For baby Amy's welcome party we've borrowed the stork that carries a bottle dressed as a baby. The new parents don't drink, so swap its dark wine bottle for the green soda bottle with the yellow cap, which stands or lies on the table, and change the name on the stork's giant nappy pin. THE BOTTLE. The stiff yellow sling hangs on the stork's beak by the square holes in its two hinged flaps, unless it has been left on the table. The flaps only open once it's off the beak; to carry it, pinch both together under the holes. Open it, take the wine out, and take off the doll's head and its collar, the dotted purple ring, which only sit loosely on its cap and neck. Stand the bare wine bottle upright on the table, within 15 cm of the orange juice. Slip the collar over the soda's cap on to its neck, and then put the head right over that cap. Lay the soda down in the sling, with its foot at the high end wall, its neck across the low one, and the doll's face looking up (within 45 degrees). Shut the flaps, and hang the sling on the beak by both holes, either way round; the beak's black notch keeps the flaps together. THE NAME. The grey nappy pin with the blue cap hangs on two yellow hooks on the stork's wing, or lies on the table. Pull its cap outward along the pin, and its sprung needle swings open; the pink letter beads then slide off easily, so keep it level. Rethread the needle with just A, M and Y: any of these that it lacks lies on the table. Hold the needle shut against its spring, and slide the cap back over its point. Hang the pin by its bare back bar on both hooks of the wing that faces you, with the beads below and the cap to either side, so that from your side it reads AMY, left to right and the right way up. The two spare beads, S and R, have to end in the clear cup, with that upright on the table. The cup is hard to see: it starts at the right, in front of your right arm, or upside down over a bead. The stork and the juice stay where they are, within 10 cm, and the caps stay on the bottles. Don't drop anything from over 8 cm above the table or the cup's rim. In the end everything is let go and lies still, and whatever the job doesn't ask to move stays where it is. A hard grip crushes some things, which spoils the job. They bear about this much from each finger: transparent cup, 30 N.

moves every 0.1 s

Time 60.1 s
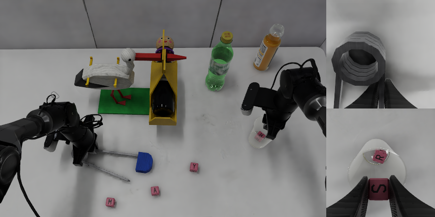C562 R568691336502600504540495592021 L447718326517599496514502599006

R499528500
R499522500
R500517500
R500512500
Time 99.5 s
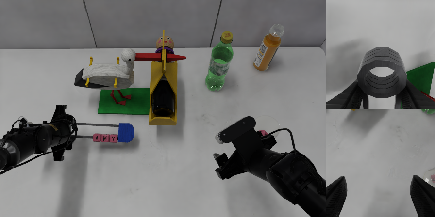C562 R536674311475583550585494553069 L433703336511587548507451587042

R570458492506530507500 L508454536546501497490
R560464492506525506500 L514450533546503494490
R550468494505521505500 L516446531547505493490
R532473497505514504500 L515450526541505492490
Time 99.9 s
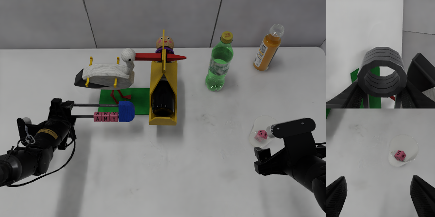C562 R559663308489579560597496523069 L434692347513555582505417555042

R520478499504509504500 L515455520535505492490
R509484500504505503500 L512465513526504494490
R503488501503502502500 L508472508519503495490
R499490502503500502500 L506479504512502497490
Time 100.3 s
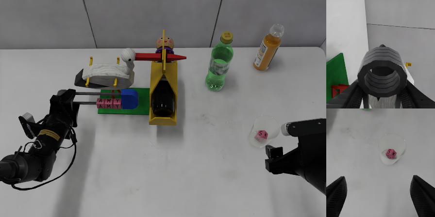C562 R564660307492578562599498515069 L437683352519528594502404528042

R498490503503500502500 L505484502508502498490
R498490503504500502500 L504488501506502498490
R498490503504500501500 L504489501505501498490
R498492502503500501500 L504488500505501498490
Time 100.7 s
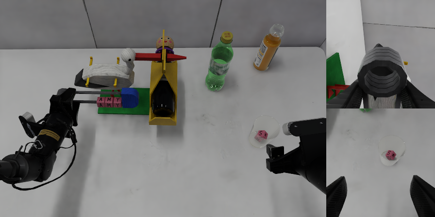C562 R564659308492577563599498514069 L438682353519526595501404526042

R498494502 L504488500505501498490
R498497502 L503490500504501498490
R499499501 L503492500503501499490
L502494500
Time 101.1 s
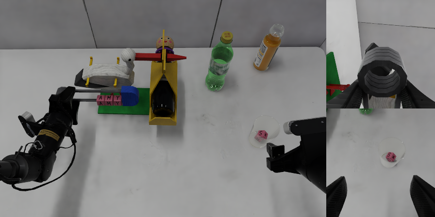C562 R564658308492577564599499514069 L438680353520523595500403523042

L502496500
L502498500
hold
hold
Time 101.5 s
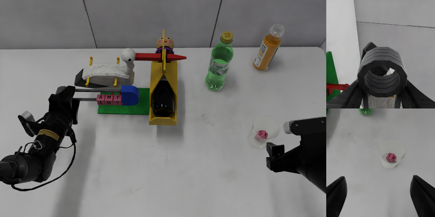C562 R564657308492576564599499514070 L438680353520522595500403523042

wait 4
L501499506
L502498511499501500490
L502498517
L501500520
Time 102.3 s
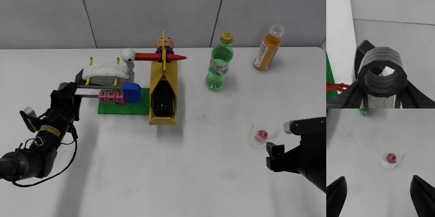C562 R564657308492576564599499514070 L440678355522521595500402522042

L499502519
L497504516
L496504512
L496504510
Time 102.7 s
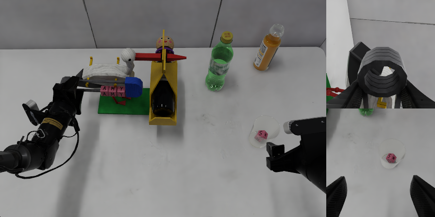C562 R564657308492576564599499514070 L440678359523522595501402522042

L496507507
L496510505
L495512504
L495511504
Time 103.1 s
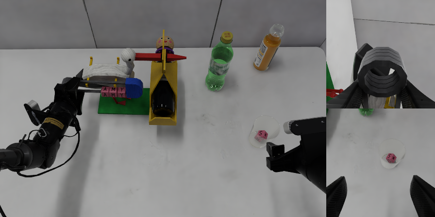C562 R564657308492576564599499514070 L440680360523523595501403524042

L495507504
L496505503
L496504503499499500517
L496503503500499500517
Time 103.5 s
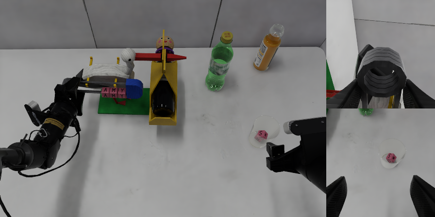C562 R564657308492576564599499514070 L440681360523522595500403523052

L496503503500499500511
L496505502
L497506502
L498506501
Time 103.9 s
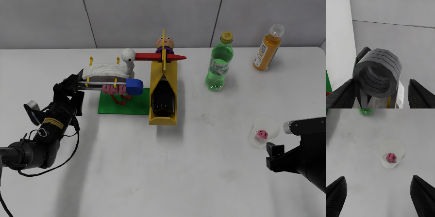C562 R564657308492576564599499514070 L439681361522521595499402522057

L499504500
L500503500
L500502500
L500502500
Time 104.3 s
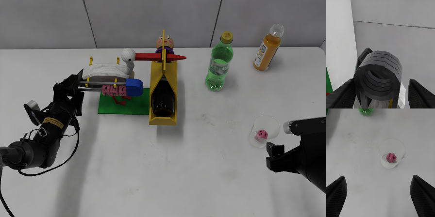C562 R564657308492576564599499514070 L439682361522522595499403523057

hold
hold
hold
hold
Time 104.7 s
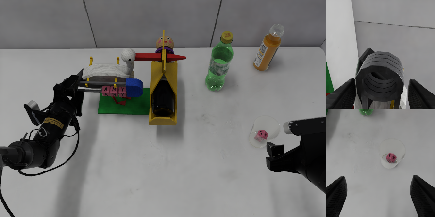C562 R564657308492576564599499514070 L439682361522522595500403523057

hold
hold
hold
hold
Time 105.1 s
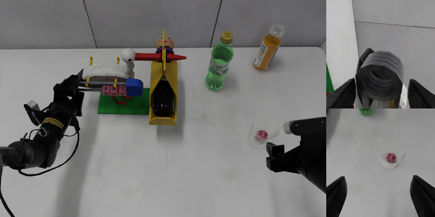C562 R564657308492576564599499514070 L439682361522522595500403523057

hold
hold
hold
hold
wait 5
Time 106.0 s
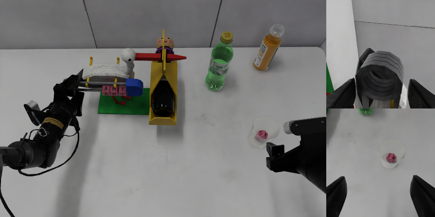C562 R564657308492576564599499514070 L439682361522522595500403523057

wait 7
L498498491
L496497482
L503494472501501506500
L511490467503502512500
L535486475507505525500
